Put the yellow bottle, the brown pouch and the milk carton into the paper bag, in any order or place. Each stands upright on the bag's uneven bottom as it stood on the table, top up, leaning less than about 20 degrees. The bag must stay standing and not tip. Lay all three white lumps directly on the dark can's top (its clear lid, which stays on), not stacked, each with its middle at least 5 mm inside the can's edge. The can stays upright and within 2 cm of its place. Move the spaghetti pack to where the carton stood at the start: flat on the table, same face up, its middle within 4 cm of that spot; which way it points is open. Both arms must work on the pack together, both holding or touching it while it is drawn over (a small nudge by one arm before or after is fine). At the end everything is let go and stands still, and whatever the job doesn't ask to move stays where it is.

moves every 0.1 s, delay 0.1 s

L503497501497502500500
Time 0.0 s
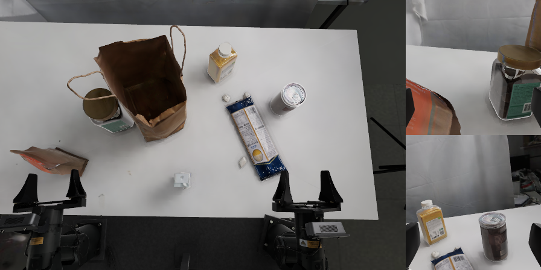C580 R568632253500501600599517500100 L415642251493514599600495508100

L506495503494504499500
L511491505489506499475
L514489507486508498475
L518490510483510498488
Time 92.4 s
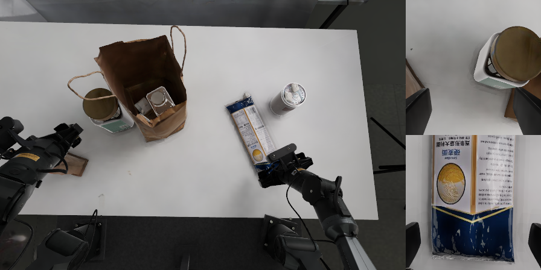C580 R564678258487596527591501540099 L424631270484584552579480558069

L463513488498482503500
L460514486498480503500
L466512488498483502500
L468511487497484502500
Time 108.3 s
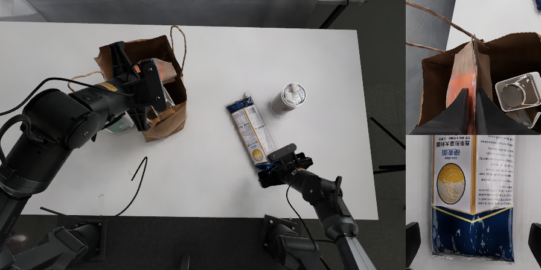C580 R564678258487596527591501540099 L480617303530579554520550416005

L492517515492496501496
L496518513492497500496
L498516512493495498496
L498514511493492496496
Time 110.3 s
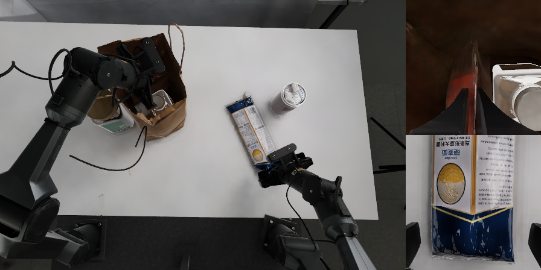C580 R564678258487596527591501540099 L473644314525592530545517412005

L502493501
L502493501
L502493501
L502493501
L502493501
L502493501
L502493501
L502493500
L502493501
L502493501
L502493501
L502493500
L502493501
L502493501
L502493500
L502493500
L502493501
L502494500
L502494500
L502493500
L502493501
L502494501
L502494500
L502493500501500499538
L502493500501500499538
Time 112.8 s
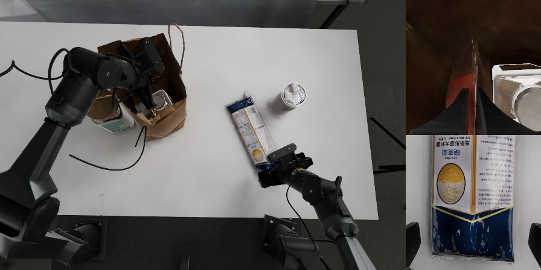C580 R564678258487596527591501540099 L473644315526592530545516412015

L501494500500500499527
L501497498500500499507
L501499498
L500500497
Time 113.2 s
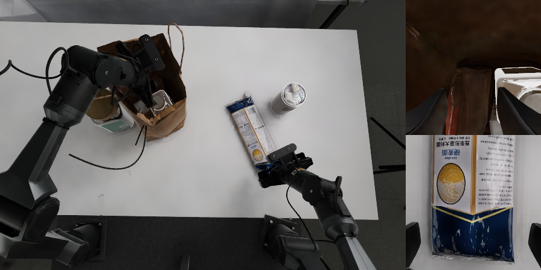C580 R564678258487596527591501540099 L474643315527591532545517413041

L500500497
L500495497
L499489497501499499500
L499485497503499499500
L499482497503499499500
L499487497
L499493498
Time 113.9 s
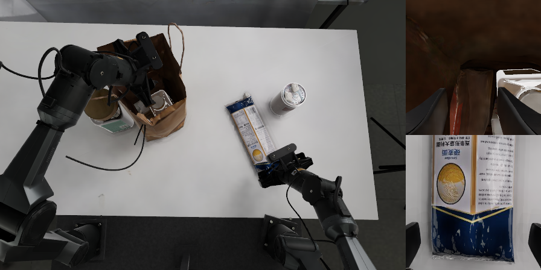C580 R564678258487596527591501540099 L473638315528589535546520413041

L499497497
L499498497
L499498497
L499498497
L499498497
L499498497
L499499497
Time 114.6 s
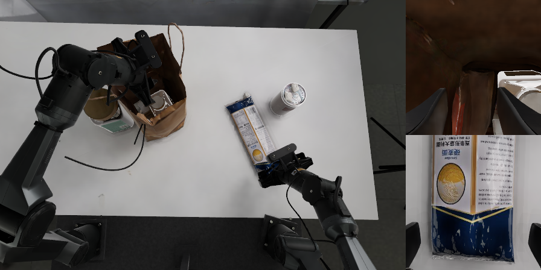C580 R564678258488596527591501540099 L473638315528589535546520413041

L499499497
L499498498
L499499498
L499499498
L499499498
L506491496501500498500
L513484495502501496500
L522472488503502494495
L528465482503503492495
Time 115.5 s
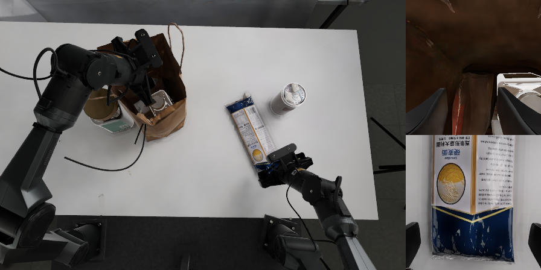C580 R564678258487596527591501540099 L476634315530588537546521414040

L533462472502504490495
L535463466502505489495
L536470466501505490495
L536478467500505492495
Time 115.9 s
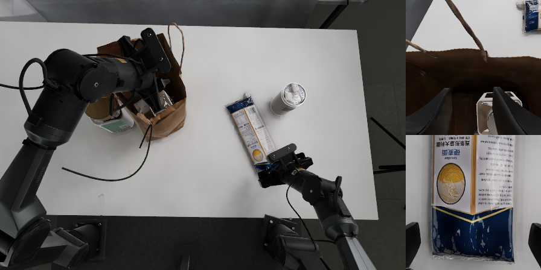C580 R564678258487596527591501540099 L487621306541582539543520412032

L526489477498503495495
L528495481498503495495
L533497482498503495495
L529498485499503495495
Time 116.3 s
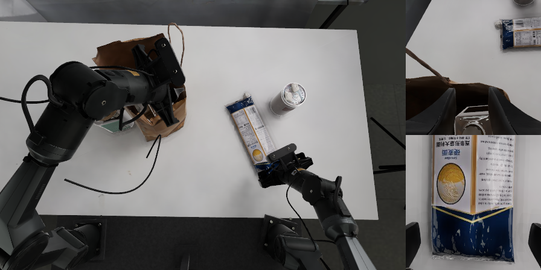C580 R564678258487596527591501540099 L495618300546581537541517410026

L533505488499503495495
L537512491498503495495
L535515492497503496495
L536522494496503497495
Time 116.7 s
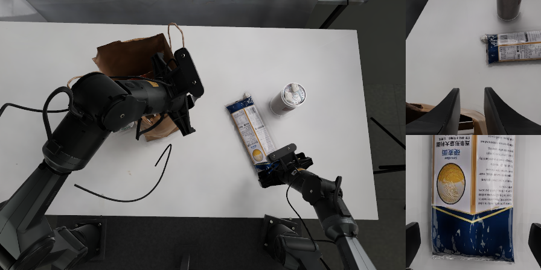C580 R564678258487596527591501540099 L506619295552579534537515408018

L537525496497503496495
L537525497497503496495
L537529498497503496495
L536533499496503497495
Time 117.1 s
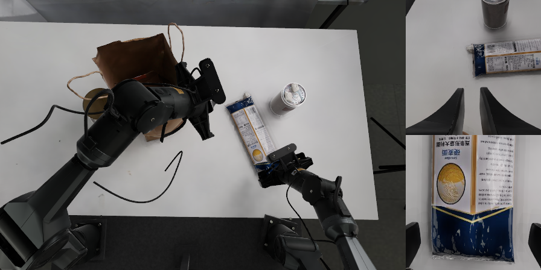C580 R564678258487596527591501540099 L517627294555578530534511407010

L533532500497502497495
L531533501497502497495
L531534502497502496500
L531537502497502496500
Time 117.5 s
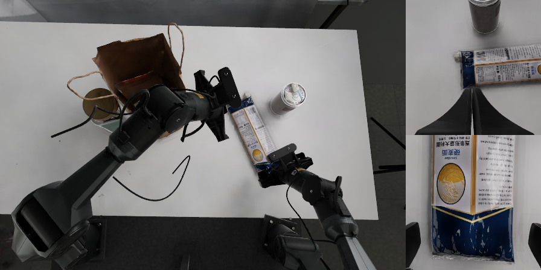C580 R564678258487596527591501540099 L526637295558578526533507406000

L530539502497502497500
L529540502498502497500
L528541502498502497500
L520527501499501497500
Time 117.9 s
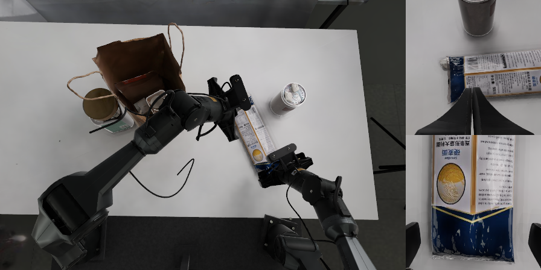C580 R564678258488596527591501540099 L534651296560577523532503405000

L519527500499501497500
L520530501499501497500
L522535501498501497500
L517528499
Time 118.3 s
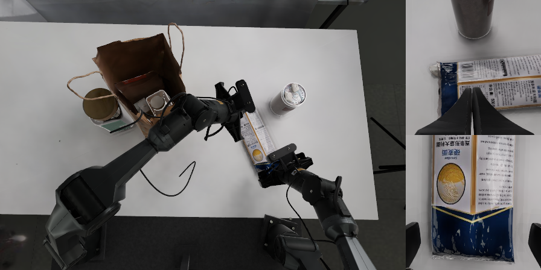C580 R564678258488596527591501540099 L540660297562576521531501405000

L514522499
L514518500
L513517500500501497500
L512517499
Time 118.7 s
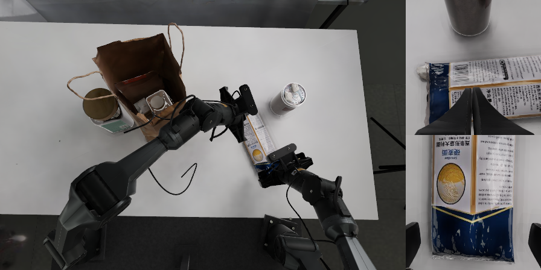C580 R564678258488596527591501540099 L542666297562575520531500405000

L510514499
L508513499
L508511499
L508510499
